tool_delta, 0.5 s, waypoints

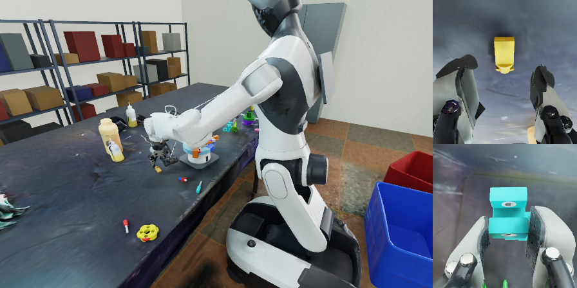R 91 576 1374, -25 68 -69, -96 -7 27, 34. L -305 635 962, -13 98 15, -77 0 -64, 45. Camera 684, 0 47 88, 100 0 0

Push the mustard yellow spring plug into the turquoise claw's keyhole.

R496491522503516505466 L500500500500500500501
